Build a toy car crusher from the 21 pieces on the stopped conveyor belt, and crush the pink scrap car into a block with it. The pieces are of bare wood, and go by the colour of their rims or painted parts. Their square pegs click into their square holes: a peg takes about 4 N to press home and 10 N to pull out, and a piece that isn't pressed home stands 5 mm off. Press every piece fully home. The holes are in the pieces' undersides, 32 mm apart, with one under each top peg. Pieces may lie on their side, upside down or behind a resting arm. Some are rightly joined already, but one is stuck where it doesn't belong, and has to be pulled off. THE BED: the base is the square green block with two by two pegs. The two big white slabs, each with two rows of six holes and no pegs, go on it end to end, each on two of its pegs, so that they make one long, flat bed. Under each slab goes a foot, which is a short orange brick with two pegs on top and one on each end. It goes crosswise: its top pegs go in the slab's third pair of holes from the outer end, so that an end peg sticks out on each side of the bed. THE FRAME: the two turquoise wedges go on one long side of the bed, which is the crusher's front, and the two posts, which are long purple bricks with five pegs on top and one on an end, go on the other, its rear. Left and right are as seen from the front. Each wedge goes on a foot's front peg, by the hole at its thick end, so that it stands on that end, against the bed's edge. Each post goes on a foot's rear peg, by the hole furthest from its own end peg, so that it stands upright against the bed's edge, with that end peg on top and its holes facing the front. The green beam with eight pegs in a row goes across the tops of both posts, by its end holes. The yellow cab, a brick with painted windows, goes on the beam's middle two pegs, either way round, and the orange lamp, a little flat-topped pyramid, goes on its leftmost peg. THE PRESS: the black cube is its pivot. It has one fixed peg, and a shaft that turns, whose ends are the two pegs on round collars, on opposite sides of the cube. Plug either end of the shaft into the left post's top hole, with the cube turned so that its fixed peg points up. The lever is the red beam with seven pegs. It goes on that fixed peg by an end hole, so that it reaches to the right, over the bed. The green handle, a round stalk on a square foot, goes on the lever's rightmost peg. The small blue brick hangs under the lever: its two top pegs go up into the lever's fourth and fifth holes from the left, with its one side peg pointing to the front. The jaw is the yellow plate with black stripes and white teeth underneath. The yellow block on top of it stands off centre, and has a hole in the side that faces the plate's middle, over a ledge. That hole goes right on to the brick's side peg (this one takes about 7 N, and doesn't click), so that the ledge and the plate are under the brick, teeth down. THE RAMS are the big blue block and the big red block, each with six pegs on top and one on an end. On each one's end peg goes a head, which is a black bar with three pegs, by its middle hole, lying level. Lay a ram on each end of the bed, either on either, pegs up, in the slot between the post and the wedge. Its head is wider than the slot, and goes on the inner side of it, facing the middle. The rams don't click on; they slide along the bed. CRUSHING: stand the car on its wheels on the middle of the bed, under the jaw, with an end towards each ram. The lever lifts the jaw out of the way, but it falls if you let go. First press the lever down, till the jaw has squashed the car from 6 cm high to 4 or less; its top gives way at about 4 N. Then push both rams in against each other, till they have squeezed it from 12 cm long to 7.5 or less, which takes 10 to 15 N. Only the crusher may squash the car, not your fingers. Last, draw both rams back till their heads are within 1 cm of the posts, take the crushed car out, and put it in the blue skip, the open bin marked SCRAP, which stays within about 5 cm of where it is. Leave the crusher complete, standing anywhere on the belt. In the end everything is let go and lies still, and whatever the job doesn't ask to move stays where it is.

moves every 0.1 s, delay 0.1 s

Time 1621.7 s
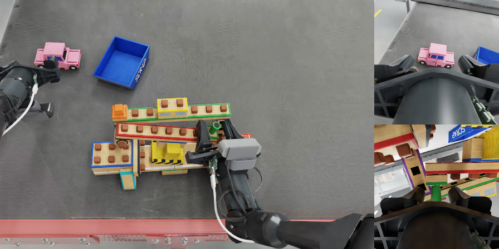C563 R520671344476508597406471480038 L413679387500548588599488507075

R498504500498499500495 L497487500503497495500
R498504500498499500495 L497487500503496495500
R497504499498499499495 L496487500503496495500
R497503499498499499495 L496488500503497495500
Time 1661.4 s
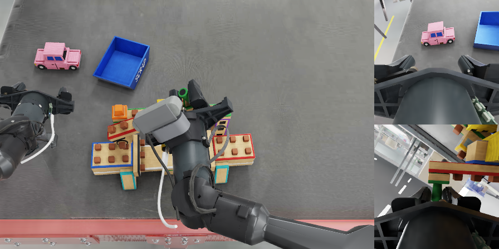C563 R503636343493520598417553483018 L419684371487556582598521501075

R486488500504491500500 L494498502501497498500
R486487499504491501500 L494498505501497498500
R486487499505491501500 L495498511502498496500
R486487499505491501500 L495498514502498495500
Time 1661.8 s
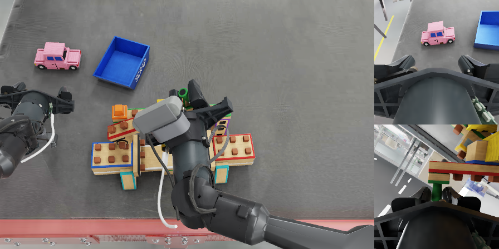C563 R503636343493520598417553483018 L419684372487556582598521501075

R486488499504491501500 L495497517502498494500
R486488499504491501500 L495497518502498494500
R486487500504491501500 L494497519502499494500
R486487499504491501500 L494497519502499494500
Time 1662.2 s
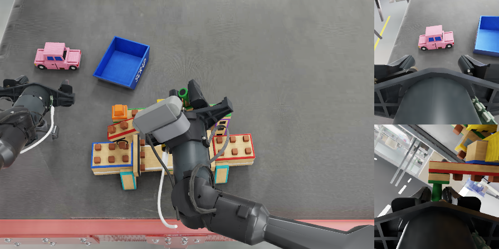C563 R503636343493520598417553483018 L419686378491555583599517500075

R486487499505491501500 L495496518503499494500
R486488500504491500500 L495495518503499493500
R486488499504491501500 L495495519503499493500
R486487499505491501500 L495494519503499493500
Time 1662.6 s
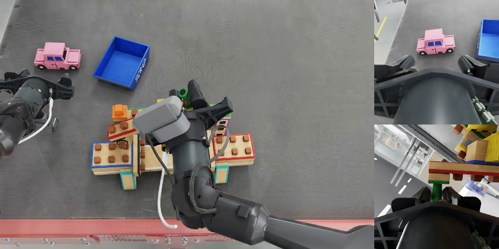C563 R503636343493520598417553483018 L418687384494555583599514498075

R486487500504491501500 L495494519504499492500
R486488499504491501500 L494493519504499492500
R486487499505491501500 L494492518504499492500
R486487499504491501500 L494491516504499492500
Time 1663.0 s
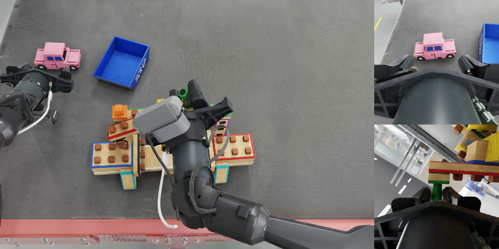C563 R503636343493520598417553483018 L417690391498554584599510496075

R486487499504491501500 L495489512504499493500
R486487500505491501500 L495488510504499494500
R486487500504491501500 L495487509504498494500
R486487499504491501500 L495486509504498494500
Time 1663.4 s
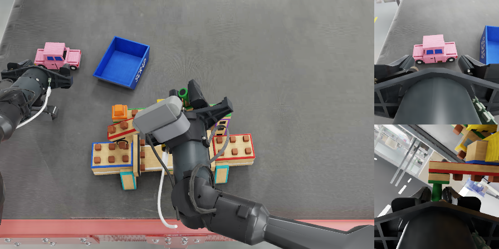C563 R503636343493520598417553483018 L416692394501553585600507494075

R486487499504491501500 L495485507504498494500
R486487500504491501500 L495485507504498494500
R486487499505491501500 L495485508504498494500
R486487499505491501500 L495484506504497494500
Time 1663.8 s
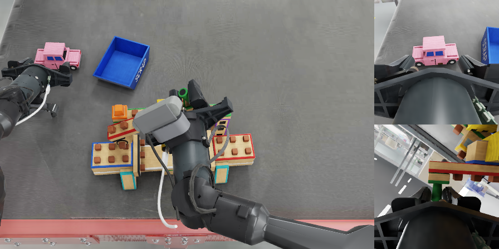C563 R503636343493520598417553483018 L416693397503553585600505493075

R486488499504491501500 L496483504504497494500
R486488500504491501500 L496482502504497495500
R486487500504491501500 L496481501504497495500
R486487499504491501500 L496481501504497495500
